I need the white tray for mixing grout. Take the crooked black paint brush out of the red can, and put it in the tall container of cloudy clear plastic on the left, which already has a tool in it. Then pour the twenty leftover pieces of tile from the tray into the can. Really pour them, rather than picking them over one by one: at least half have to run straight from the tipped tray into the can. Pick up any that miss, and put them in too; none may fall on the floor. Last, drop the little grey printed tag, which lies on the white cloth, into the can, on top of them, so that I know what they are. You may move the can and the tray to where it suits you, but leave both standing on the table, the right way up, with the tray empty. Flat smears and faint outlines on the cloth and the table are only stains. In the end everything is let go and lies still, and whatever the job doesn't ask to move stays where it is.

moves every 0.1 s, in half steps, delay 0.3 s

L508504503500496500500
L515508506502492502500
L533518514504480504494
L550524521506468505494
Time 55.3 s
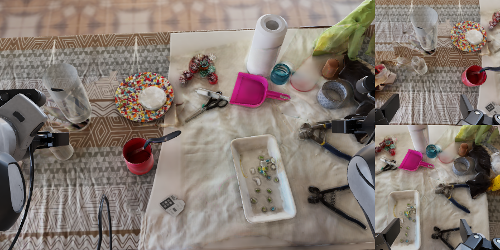C563 R595688351497589545600499508088e589637201 L419688338499590544600499505088e445637191

L568534527507458507493
L573538530507452507500
L554532526505460507500
L551532528508458505500
L555534532508454505500
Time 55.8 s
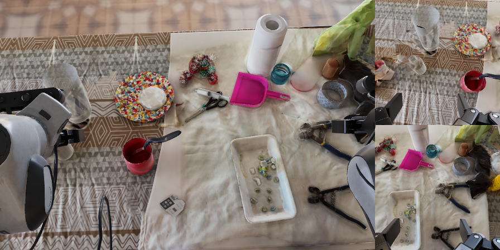C563 R595688351497589545600499508088e589637201 L427691341490589545598502518081e449637192

L545526529508462503500
L553530532508460505493
L561530535508456505493
L555520532506464503500
L564522537506460505500
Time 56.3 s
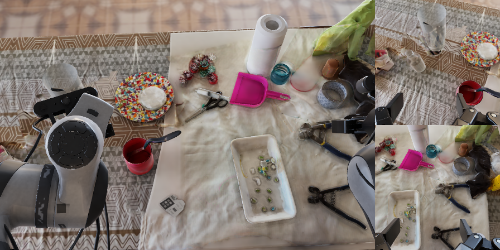C563 R595688351497589545600499508088e589637201 L438698344475587543591506542078e457635196

L570524542508456503500
L558520536506464501500
L566526537504460502494
L573528536504456502494
L563522529502462500500
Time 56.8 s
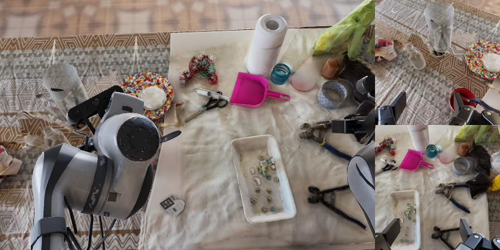C563 R595688351497589545600499508088e589637201 L448704348461583540578507562073e467633204

L571526532504458502500
L575528532504454502500
L564522527502462502500
L571524532504460502494
L575526532504454502494
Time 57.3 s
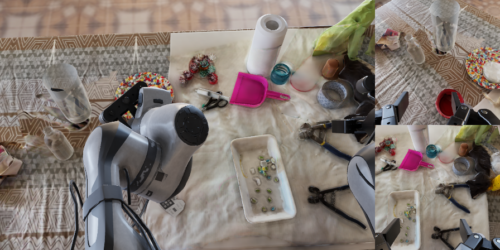C563 R595688351497589545600499508088e589637201 L459710353450580533563507578067e478631215

L564522527504460502500
L573526530504458502500
L577528530506454503500
L568522525504462502500
L573524530506460505494
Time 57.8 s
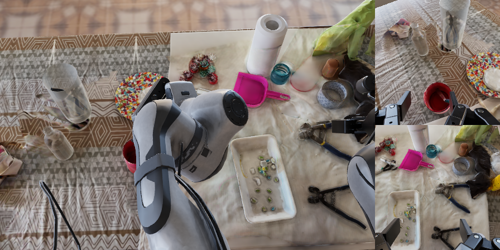C563 R595688351497589545600499508088e589637201 L469715357441577523545507589060e488632227

L577526532505454507494
L564518527505462507500
L563520531507460511500
L561522529507462511500
L561522529507462511500
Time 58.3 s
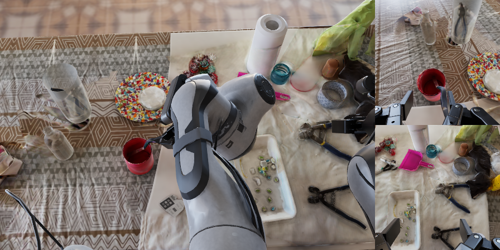C563 R595688351497589545600499508088e589637201 L482722361436576509520505598054e498637242

L548516525505472511500
L540514524505476511500
L536512520505478509500
L536512518505478509500
L534510518503480506500
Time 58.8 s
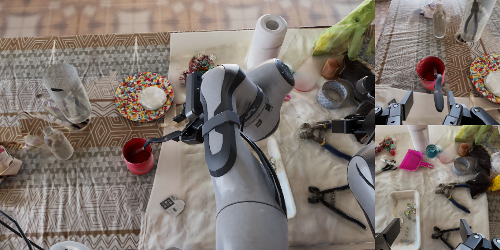C563 R595688351497589545600499508088e589637201 L491726364433574498501504600054e505646254

L530510517503482506500
L524508517503486506500
L525508515503486506500
L525508513503486506500
L527508513504486504500
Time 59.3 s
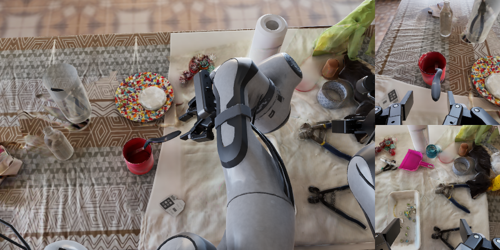C563 R595688351497589545600499508088e589637201 L495728366432572492491502600054e508651260

L521508512504490504500
L517506510502492504500
L513504507502494504500
L512502505502494502500
L510502505502494502500
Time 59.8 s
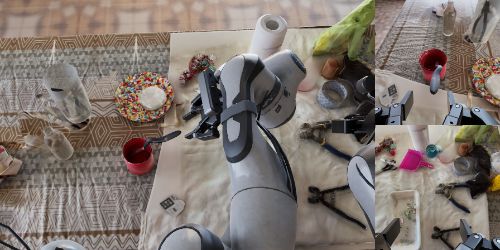C563 R595688351497589545600499508088e589637201 L498729367431572489486501599054e510655264

L510502505
L507502507
L505502507
L502500504
L502500500
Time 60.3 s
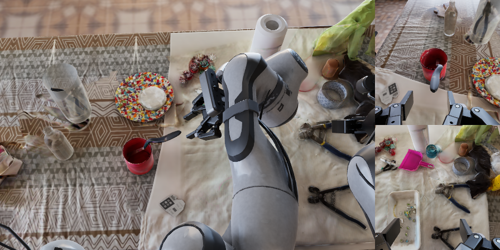C563 R595688351497589545600499508088e589637201 L499729367431571488484501599054e510656265

hold
hold
hold
hold
hold
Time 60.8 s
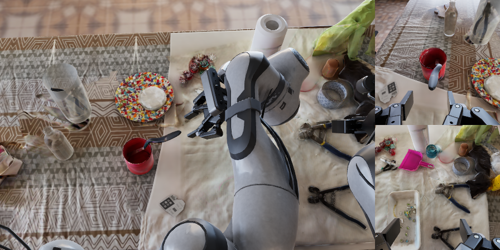C563 R595688351497589545600499508088e589637201 L499730368430570488483500599054e511658266

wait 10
L488508497
L479518494
L463534492500502498500
L452548495
L448554495
L446552496
L456544499500506498500
L464536502500508500500
L475524505498508500500
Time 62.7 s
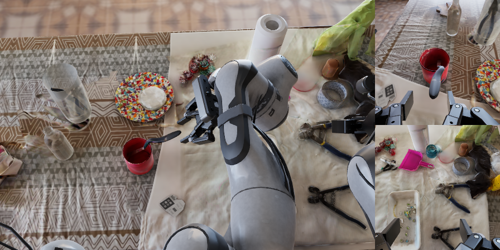C563 R595688351497589545600499508088e589637201 L493736366430571487481500598054e511658264

L485516508498508500500
L491510511498508500460
L495508512500508500460
L495508512500508500460
L495508510500508500461
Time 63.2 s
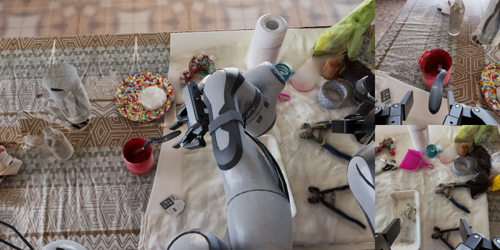C563 R595688351497589545600499508088e589637201 L489740365431571486481500598052e511658262

L495506508500504500471
L498504504500502502481
L498502504500502502481
L498500504500500502481
hold
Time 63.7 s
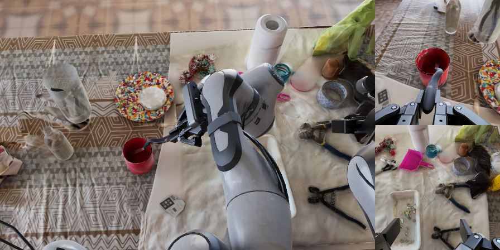C563 R595688351497589545600499508088e589637201 L488741366431571488484501599019e511658262

hold
hold
hold
L504490502
L508482501
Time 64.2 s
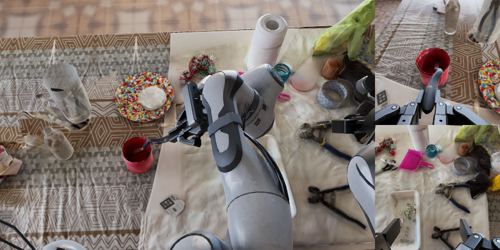C563 R595688351497589545600499508088e589637201 L488741366430571489484501599019e512658262

L514458503
L522432502
L524400503498502498490
L524378503498504496490
L503374508495508489490
L481376510492512483490
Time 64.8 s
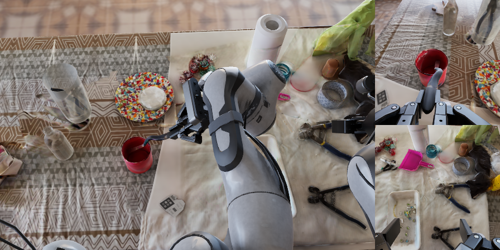C563 R595688351497589545600499508088e589637201 L488738367431571489485500599019e512658262

L446390516487520474490
L419404520483524466490
L401420524482528460490
L393432523483532456490
L393442521481534454490
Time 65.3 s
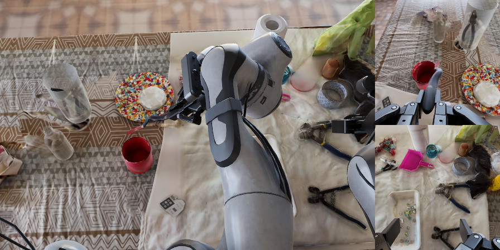C563 R595688351497589545600499508088e589637201 L487716373435576495494501600019e508651260

L397446519481536452490
L401450520481536452490
L405450524481536452490
L406452528481536452490
L406450534483536452490
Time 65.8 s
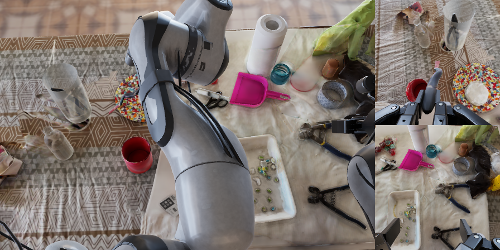C563 R595688351497589545600499508088e589637201 L467700381454589500514508599019e496635262

L405446540483538452490
L405436544485538452490
L405430542483538450490
L411426539483536452490
L439436528488526463490
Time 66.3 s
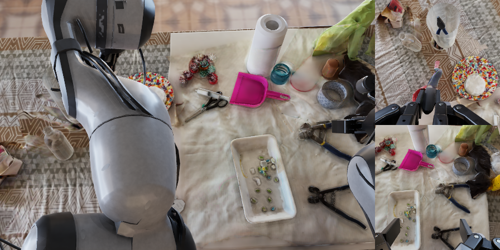C563 R595688351497589545600499508088e589637201 L447689387477597499538510592019e476621269

L445436524491522469490
L451440523493520473490
L451446525492520477490
L433456529494516485490
L418464534493512489490
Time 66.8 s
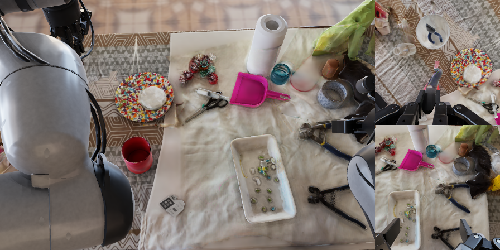C563 R595688351497589545600499508088e589637201 L431681394501600494555504583019e456618282

L418470534495510493490
L437476526494508497490
L445478522496506502490
L456476519496504504490
L458474518
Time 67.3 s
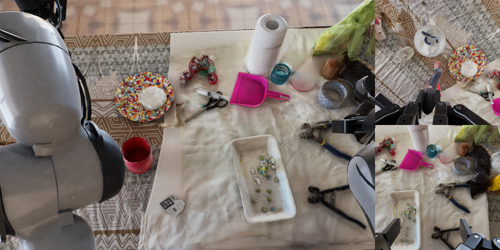C563 R595688351497589545600499508088e589637201 L419675399512599492562499579019e451623295

L460474516
L463474512
L469474507
L473472505
L477472504
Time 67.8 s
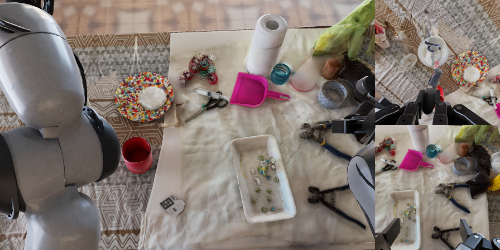C563 R595688351497589545600499508088e589637201 L412676403511599490563501577019e449628303

L477472504
L476472501
L480472500
L484472498e482512516
L490472497e487510511
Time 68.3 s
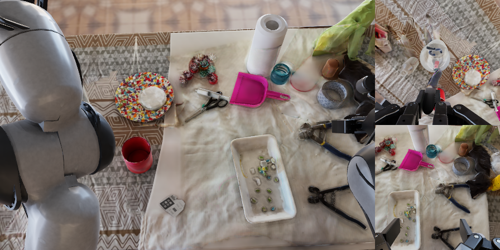C563 R595688351497589545600499508088e589637201 L407676405510599490564501577019e446631307

L492472495
L491472493
L491472491
L491474493
L492480495
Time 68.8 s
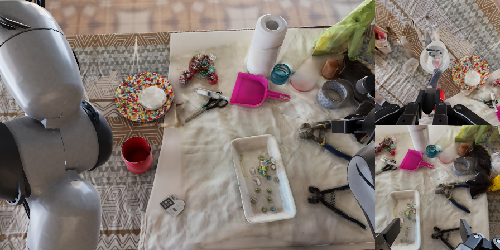C563 R595688351497589545600499508088e589637201 L406676406511599490564501577019e445633309

L496490498
hold
hold
L504504500
L504502500
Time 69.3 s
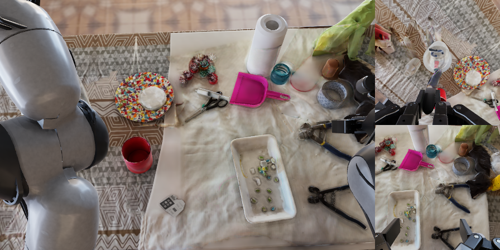C563 R595688351497589545600499508088e589637201 L404672405510599490564502577019e443633310

L504502500
L504502500
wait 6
R498510500498498504492 L500508500500500498490
R498520502495498508492 L498514500498500496490
R494546503490494517486 L496534502495500491490
R489566505485490527492 L492550501493500487490
R485586508482486534486 L490570501493500487490
R480594514480486538492 L490580501493500487490e508526523
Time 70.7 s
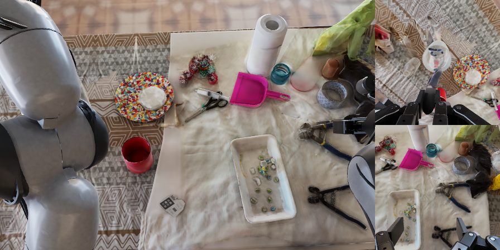C563 R595689351496590544600501508079e590636202 L405673405511599489564501577019e443634310

R482582516482488532494 L494570501495500489490e514522520
R484582518482488532492 L496574500499500494490
R484584518482486534492 L498578496
R488572519485488531494 L500568496
R490578521484488533493 L504574496
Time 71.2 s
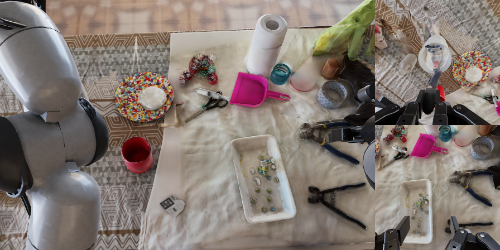C563 R593704350477592532597521512063e597630209 L405685406519597485563500577019e443637313

R492580523482488534493 L505578494e551508497
R493570523485488529493 L503572494e546510499
R497578526483488530491 L501578494
R497582526483488530492 L501584494
R499574524483490526494 L499574494
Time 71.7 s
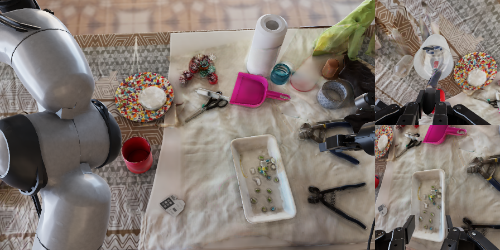C563 R590719350455587520589542515049e606622224 L406698405520597484564500577019e448639314

R502582522481488526493 L499576492
R500586520479486528492 L499576492
R502574518481486526493 L499566494
R508578517480486522493 L499564494
R514560520487488513493 L498544496
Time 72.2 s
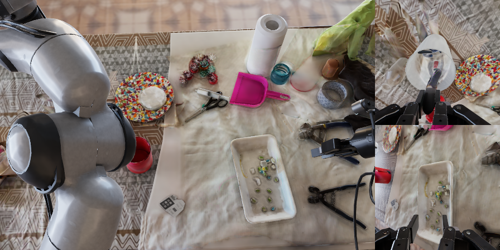C563 R587733351437578509578561515036e611615247 L408711405520597484564500577019e454641314

R514564520487488511494 L498546496
R514556520489488507500 L498534498
R512556517489488509500 L498532498
R509574513489488511500 L498532498
R501590512486490517500 L498534498
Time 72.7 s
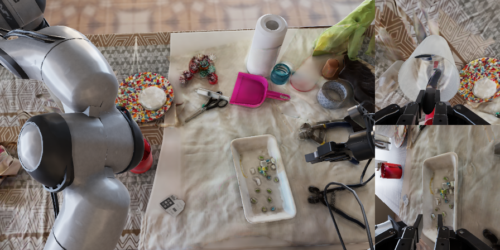C563 R585743352425566499565575512025e598613279 L408721404520597484563500577019e457643315

R499592508488490517500 L498534498
R493598505488492517500 L498532500
R485600506492494515500 L498528500
R487572511495496512500 L498522500
R487554513499498508500 L498516500
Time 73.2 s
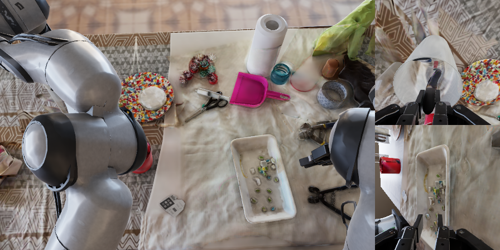C563 R584756352420560490559580510025e581624307 L409725404520597484563500577019e459644315

R488538515501500506500 L496510500
R490518517503502506500 L496508500502502502514
R494506515503502506500 L496508500502502502514
R498500516503502506500 L498508500502500500514
R500496516503502506500 L498506500502500500505
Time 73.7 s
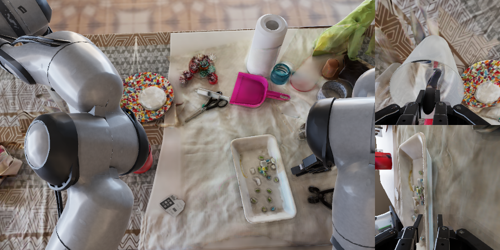C563 R582769351419557484556582508025e578635321 L409727404520597484563500577019e459644315

R500494516503502506500
R499494514503502506500
R499496510504502504500
R499498506
hold
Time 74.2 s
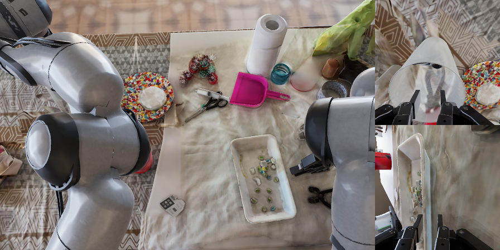C563 R581770352419556485555583508025e578636322 L408729404519597485564499577033e460644315

hold
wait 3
L500484498
L500472498
L502444498498500498524
L504418498496500496524
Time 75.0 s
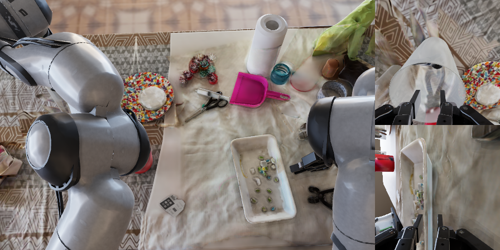C563 R581770353417555486554584509025e579637323 L408728404519597485564499577033e460644315

L506424497495500493520
L503412494489500491540e457494509
L499412494485498488533e442502518
L495412493483498486532
L492430499485496490523
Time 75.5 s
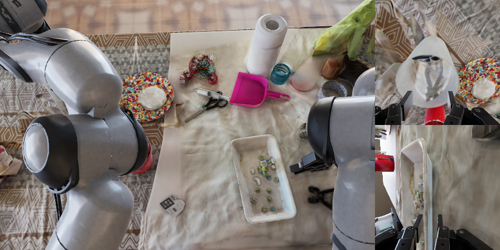C563 R581770353417555486554584509025e579637323 L409720404520597486564497577056e458643314

L496440502485496488513
L502450504483496488500
L504456504483496488500
L500460504485496490500
L498466504487496493500
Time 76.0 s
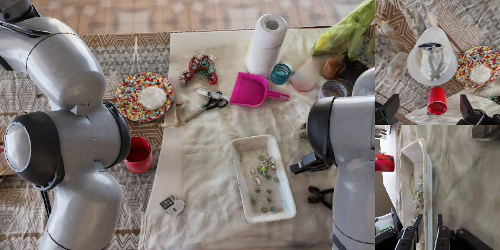C563 R581770353417555486554584509025e579637323 L408707403527594480565497576088e451643316

L496474504486496495500e451538529
L498476504486496497500e453542529
L496480502486496497500
L492482501484496498500
L490486499486496501500
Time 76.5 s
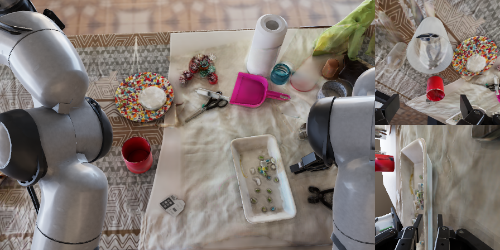C563 R581770353417555486554584509025e579637323 L409701403535591476565495576088e442645319

L490488499488498503500
L492492499490498503500
L496494500492496503500
L496494498492496501500
L496494498494496501500
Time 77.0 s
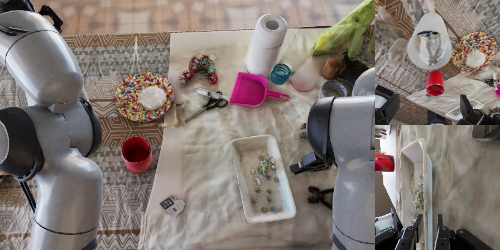C563 R581770353417555486554584509025e579637323 L409699403537589473565496576088e437648322

L496494500
L498494502
L502494502
L504496502
L504498502
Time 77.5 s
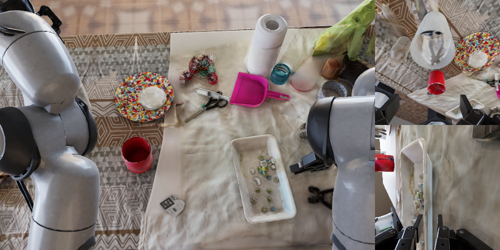C563 R581770353418555486554584509026e579637322 L408699403537588471564498577088e435650322

hold
hold
hold
hold
R494502499
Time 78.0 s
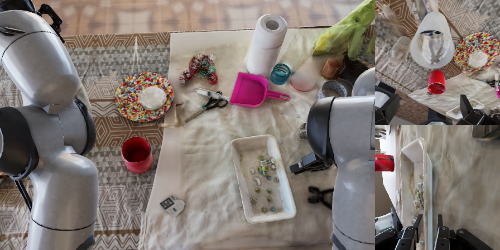C563 R581770353417555486554584509026e578637322 L409698403537588471564499577088e434650323

R488504499500502498500
R476506497501502494500
R466508498501502490500
R460508498501502492500
R458504500503502494500
R460500500
R464500500
R464500498
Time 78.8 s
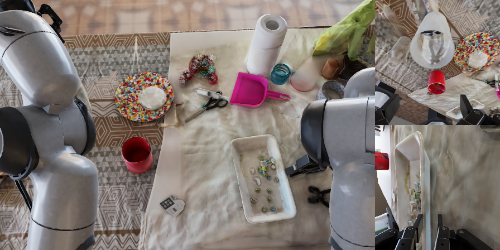C563 R577772352420558485557582510026e576636321 L409698403537588471564499577088e434650323

R462498498
R464498498
R466498500
R474498501
R481498504
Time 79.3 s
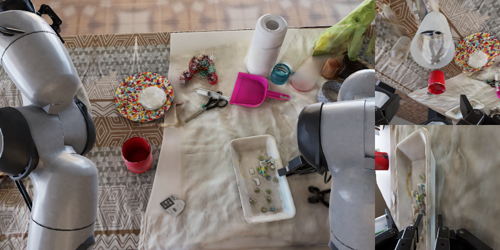C563 R572773351420558486557581511025e573634319 L408698403537588471564499577088e434650323

R485498504498504500474
R487498505498504500474
R487498505500504500477
R489496505500504500487
R491492507500504502492
